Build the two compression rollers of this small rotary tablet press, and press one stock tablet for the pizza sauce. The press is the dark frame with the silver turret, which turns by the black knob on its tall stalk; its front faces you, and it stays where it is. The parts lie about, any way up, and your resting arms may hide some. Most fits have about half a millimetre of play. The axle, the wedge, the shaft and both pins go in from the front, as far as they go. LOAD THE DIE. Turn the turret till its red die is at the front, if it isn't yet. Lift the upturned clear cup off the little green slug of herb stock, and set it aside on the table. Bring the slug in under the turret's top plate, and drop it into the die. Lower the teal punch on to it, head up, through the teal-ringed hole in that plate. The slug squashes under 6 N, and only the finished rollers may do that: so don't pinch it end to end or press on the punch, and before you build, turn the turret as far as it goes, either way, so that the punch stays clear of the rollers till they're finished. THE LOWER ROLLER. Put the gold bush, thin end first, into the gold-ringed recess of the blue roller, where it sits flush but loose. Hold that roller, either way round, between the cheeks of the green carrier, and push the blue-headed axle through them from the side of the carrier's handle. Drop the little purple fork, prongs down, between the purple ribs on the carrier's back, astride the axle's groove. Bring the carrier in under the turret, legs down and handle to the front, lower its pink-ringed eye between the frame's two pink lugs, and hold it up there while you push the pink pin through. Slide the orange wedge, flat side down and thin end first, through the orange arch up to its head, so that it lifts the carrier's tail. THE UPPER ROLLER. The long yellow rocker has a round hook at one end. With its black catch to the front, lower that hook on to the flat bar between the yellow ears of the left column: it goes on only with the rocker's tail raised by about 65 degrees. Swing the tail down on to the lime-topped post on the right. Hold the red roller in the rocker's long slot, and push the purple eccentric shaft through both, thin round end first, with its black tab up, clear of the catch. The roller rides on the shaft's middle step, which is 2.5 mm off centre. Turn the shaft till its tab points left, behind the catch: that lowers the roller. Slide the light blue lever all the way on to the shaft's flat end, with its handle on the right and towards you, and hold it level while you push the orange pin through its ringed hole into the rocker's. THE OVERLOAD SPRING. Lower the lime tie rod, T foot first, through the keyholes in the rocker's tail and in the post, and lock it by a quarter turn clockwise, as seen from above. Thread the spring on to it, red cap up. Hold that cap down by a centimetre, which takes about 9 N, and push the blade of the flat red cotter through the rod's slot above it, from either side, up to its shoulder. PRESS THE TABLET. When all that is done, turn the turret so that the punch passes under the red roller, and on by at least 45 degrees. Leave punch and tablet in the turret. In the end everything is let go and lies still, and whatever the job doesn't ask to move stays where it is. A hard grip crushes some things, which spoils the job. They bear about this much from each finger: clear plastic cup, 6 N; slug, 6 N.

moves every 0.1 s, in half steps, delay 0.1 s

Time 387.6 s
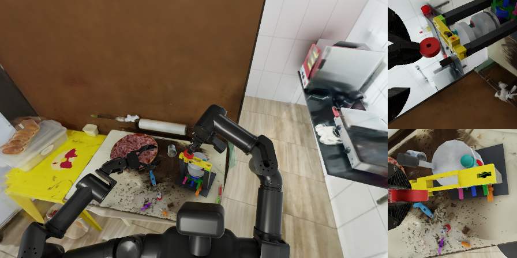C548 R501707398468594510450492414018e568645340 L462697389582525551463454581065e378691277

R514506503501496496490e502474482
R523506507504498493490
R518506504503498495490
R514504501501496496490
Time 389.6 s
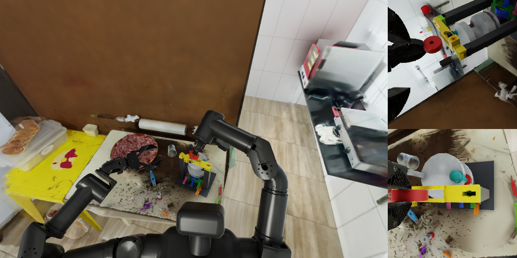C548 R508710399476596511458500409018e569639335 L462697389582525551463454581065e378691277

R504500501
R504500501
R504500501
hold
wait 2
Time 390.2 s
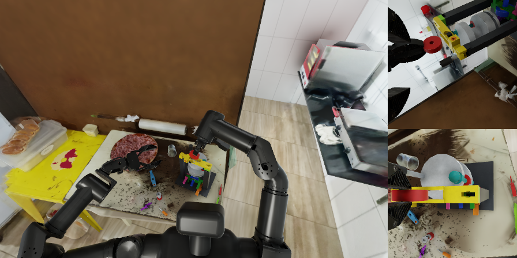C548 R509710399476596511458500409018e569639335 L462697389582525551463454581065e378691277

L500510502498498501500e500500498
L495534505489494504500e500500500
L493570504480490508500e500498502
L489606502471488512500e499496506
L483636494461484516500e500496508
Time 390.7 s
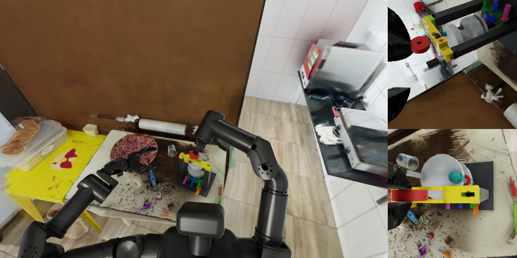C548 R509710399476596511458500409018e569639335 L459707390577534554460461583065e378690277

L473656482457482519500e500496510
L465668463453482524500e500496510
L455676446451480528500e499496512
L449670429452482532500e499496514
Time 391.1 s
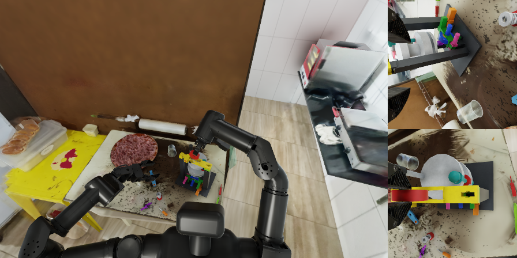C548 R509710399476596511458500409018e569639335 L452739386562561549452480585065e378690279

L440660412454484532500e499498512
L436640403455486533500e499500512
L436622397459488534500e499500512
L442596403466492531500e500500510
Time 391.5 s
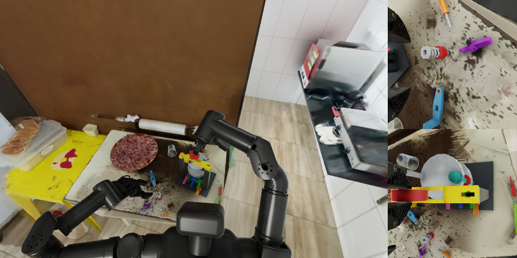C548 R509710399476596511458500409018e569639335 L438769370538587532444494583065e378689282

L450572413472494524500e500500508
L460550433479496518500e501500506
L477528458487498511500e501500504
L494512480493500504500e501500504
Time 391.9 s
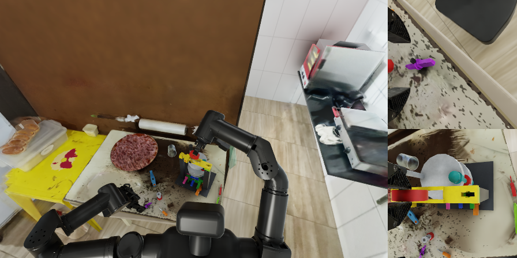C548 R509710399476596511458500409018e569639335 L428782355522596517441499581065e378689283

L504504493
hold
hold
hold
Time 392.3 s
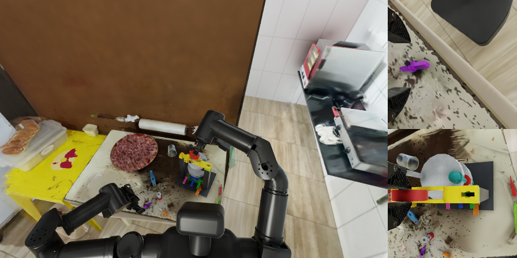C548 R509710399476596511458500409018e569639335 L428783353521597515441500581065e378689284

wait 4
L500504498505500503470
L500508498511500507470
L503510495509500506477
L506512493507502506492
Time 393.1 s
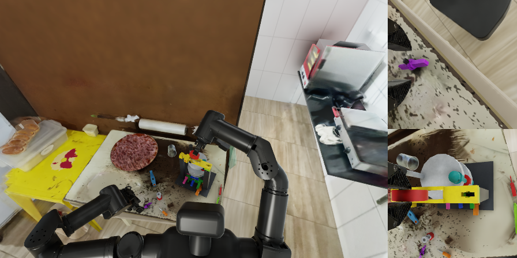C548 R509710399476596511458500409018e569639335 L428784354518596520441494581040e378689283

L505510495507502506500
L505508495507500504500
L503506495505500503500
L503508495503500503500
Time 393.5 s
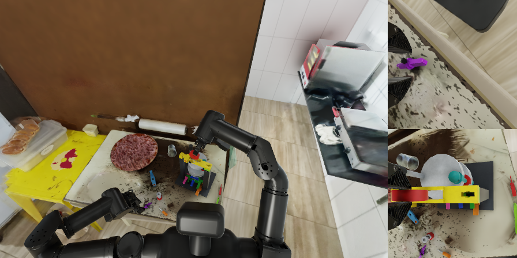C548 R509710399476596511458500409018e569639335 L428786354514596525442487580035e378690282

L503508495503500503500
L503508495505502503500
L505506495505502503500
L503506495505500503500
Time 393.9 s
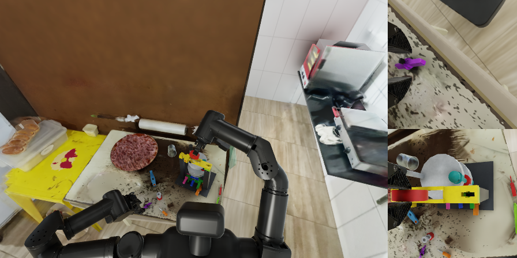C548 R509710399476596511458500409018e569639335 L428787353512595529442483580035e378690282

L503506495503500503500
L503508495503500503500
L503508497505500503500
L505508495505502503500
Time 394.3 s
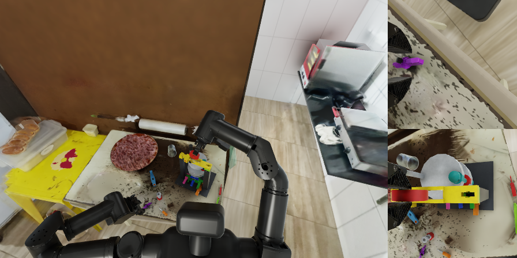C548 R509710399476596511458500409018e569639335 L428788353509594532442478579035e378690281

L505506495503502503500
L505506495503500503500
L505504497
L503502495
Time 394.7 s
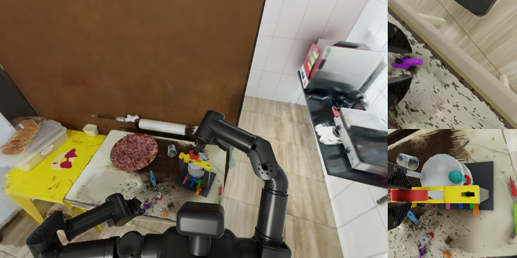C548 R509710399476596511458500409018e569639335 L428789353506593535443474578035e378690282

hold
hold
hold
hold
hold
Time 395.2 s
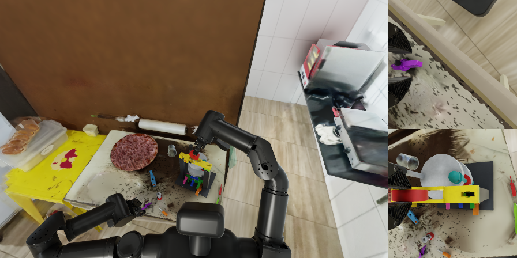C548 R509710399476596511458500409018e569639335 L429789352506593535443475578035e378690282

L501506502
L501510502
L500514502
L500512502
L500512502
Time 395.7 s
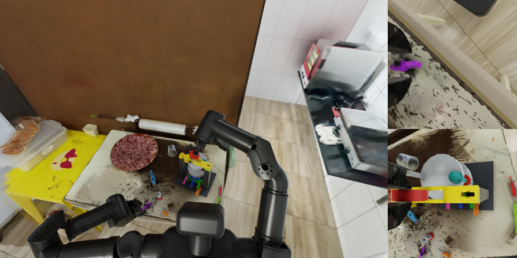C548 R509710399476596511458500409018e569639335 L429791353507593535443474578035e378690283

L500510502
L498508501
L500508502
L500508502
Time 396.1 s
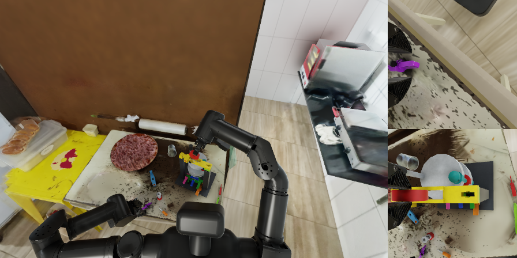C548 R509710399476596511458500409018e569639335 L429792353507593535443474578035e378691284

L500508500
L500506502
L500506502
L500506502
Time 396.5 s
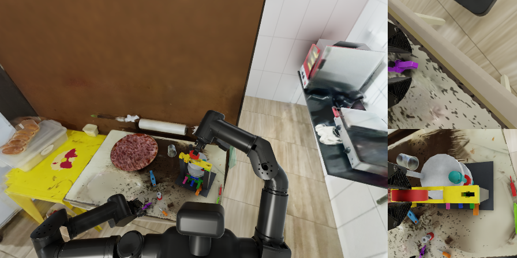C548 R509710399476596511458500409018e569639335 L429794354507593535443474578035e378691285

L500508500
L500508502
L498508501
L498506501
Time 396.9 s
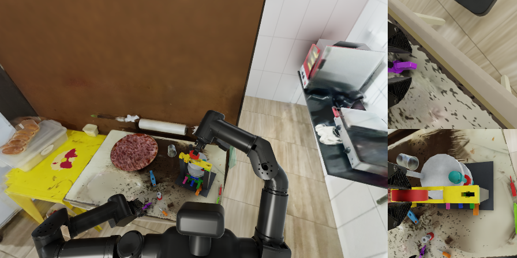C548 R509710399476596511458500409018e569639335 L429795354507593535443474578035e378691285

L500506500
L500506502
L500506500500500500465
L500504500500500500465
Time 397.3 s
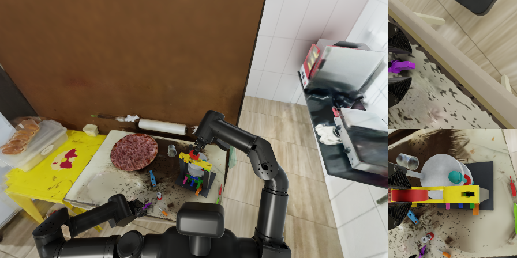C548 R509710399476596511458500409018e569639335 L429796354507593535443474578030e378691286

L500502500500500500475
L500500500500500500491
L500500500500500500491
L500500500500500500491
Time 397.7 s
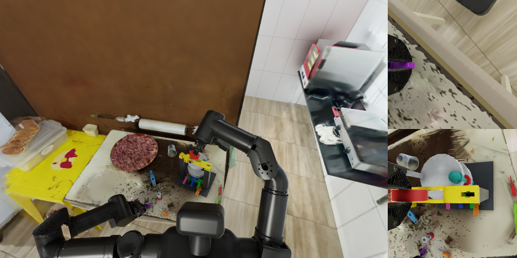C548 R509710399476596511458500409018e569639335 L429796354507593536443474578009e378691286

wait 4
L500488500
L500476500
L501468504
L501466506
L501466504
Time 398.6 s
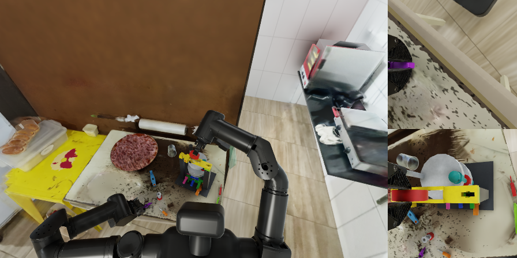C548 R509710399476596511458500409018e569639335 L429792353507593535443475578009e378691284

L501478504
L509480506502500499491
L514478503503500497491
L517474506503500495491
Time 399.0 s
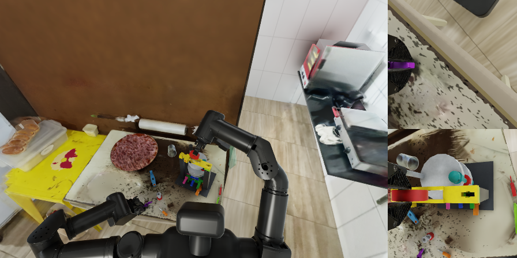C548 R509710399476596511458500409018e569639335 L430788354508593535443475578009e378690283

L518474504503498495491
L519474505503498495491
L519474505503500495491
L517474506503500495491
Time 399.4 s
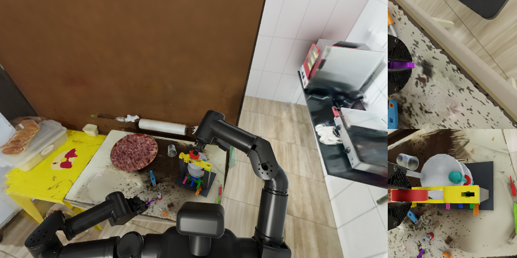C548 R509710399476596511458500409018e569639335 L434783354511592537441476577009e378690281

L519476505504500493491
L521478505506498493491
L525480506504498493491
L527480508504500493491
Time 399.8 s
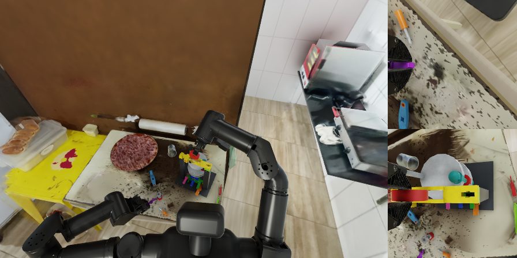C548 R509710399476596511458500409018e569639335 L438779354515591538440478576009e378690280

L526480510506500493491
L525480506506498493491
L526480504504498493491
L525480506504500493491
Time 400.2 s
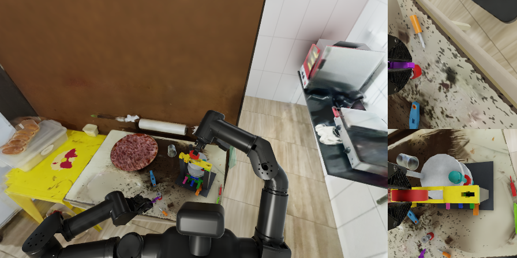C548 R509710399476596511458500409018e569639335 L444776355520589541438479575009e378690280

L517486506
L515484506503498497491
L521480509503498495491
L524478512503498495492
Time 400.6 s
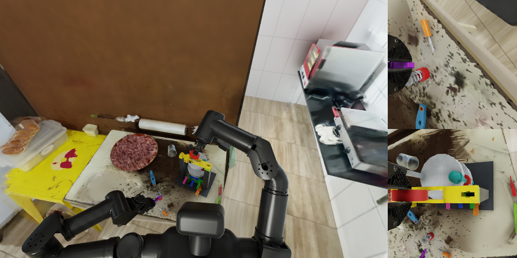C548 R509710399476596511458500409018e569639335 L447773355522588542436481574009e378690281

L524480510503498495491
L524478512503498495491
L524478510503498495492
L524478512503498495491
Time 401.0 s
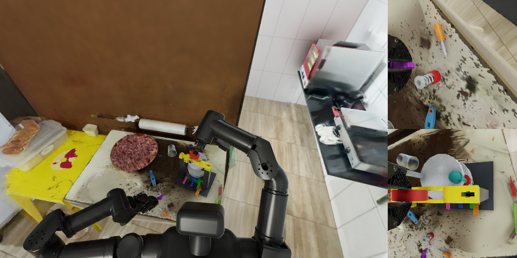C548 R509710399476596511458500409018e569639335 L452770356525587543434482573009e378689283

L522480509503498495492
L514486509
L514484509501498496492
L520480511501498494492
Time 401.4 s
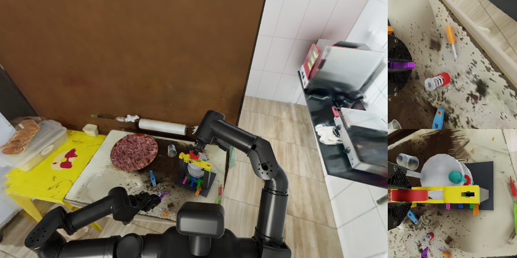C548 R509710399476596511458500409018e569639335 L456767357527585544433484572009e378689286

L521476515503498495492
L522478511503496497492
L522478513503496497492
L522478511501498494492
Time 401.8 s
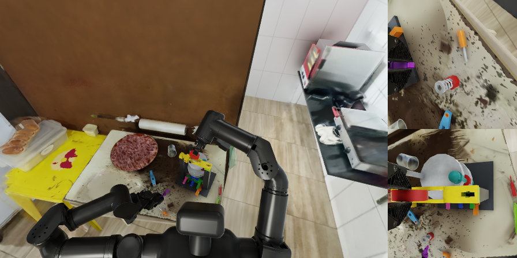C548 R509710399476596511458500409018e569639335 L461763359529584546430486570009e379688289

L520478513501496494492
L522478513
L514484509
L514484511503498497492
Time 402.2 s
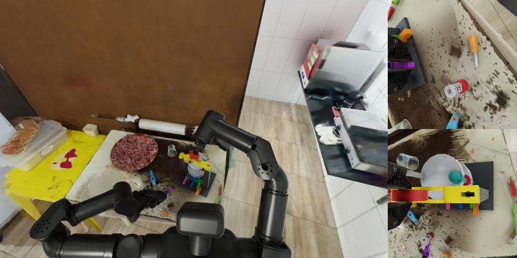C548 R509710399476596511458500409018e569639335 L465760360531583546429488569009e379687293

L516480512501496496492
L520476511501496496492
L522476513501496496492
L522478513501496496492
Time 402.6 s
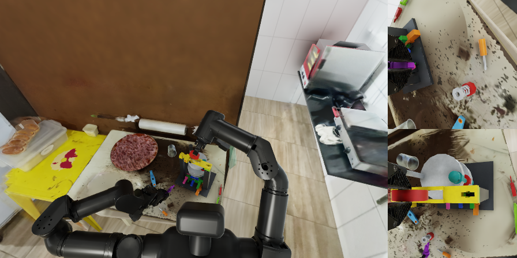C548 R509710399476596511458500409018e569639335 L468756361531583547427490567009e380687297

L522476513501496496492
L520476513500494498492
L520476513500494498492
L514484509
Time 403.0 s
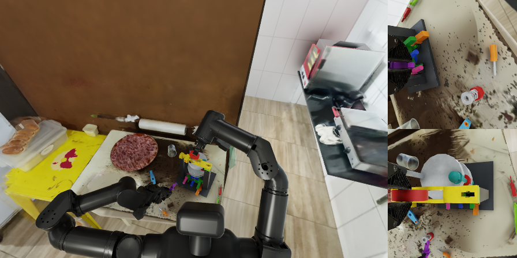C548 R509710399476596511458500409018e569639335 L472752363531582547424492564009e381685302

L514484509500498498492
L518480510500496498492
L521476515500494498492
L520476513499494498492
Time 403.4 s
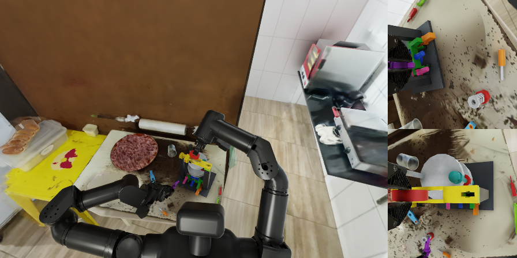C548 R509710399476596511458500409018e569639335 L476749364531582548422493562009e383684306

L520476513
L521476515500496498492
L521476515499494498492
L520478513499494498492
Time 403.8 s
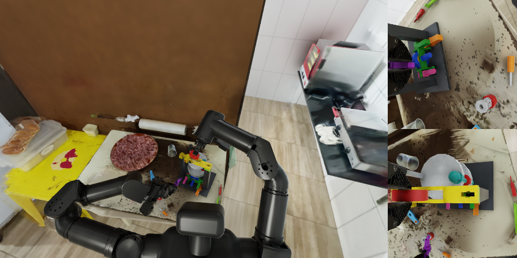C548 R509710399476596511458500409018e569639335 L480745366531583547420496560009e385682312

L512484509
L514484509500496498492
L517480514498494500492
L521478515498494500492
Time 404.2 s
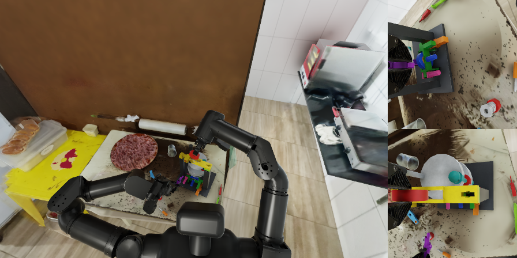C548 R509710399476596511458500409018e569639335 L483743368530583547418497557009e387680316

L521478517500494500492
L521478515498494500492
L521478515498494500492
L521478517498494500492
